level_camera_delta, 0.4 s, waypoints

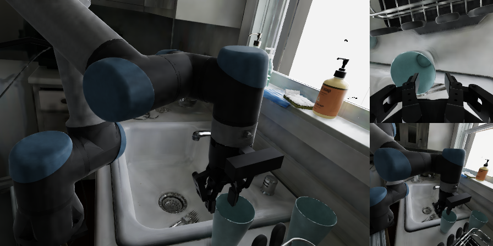R 125 334 367, 10 99 5, -91 11 -40, 42. Camera 490, 6 42 91, 99 -14 0

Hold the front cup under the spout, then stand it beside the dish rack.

R501546500500500500500
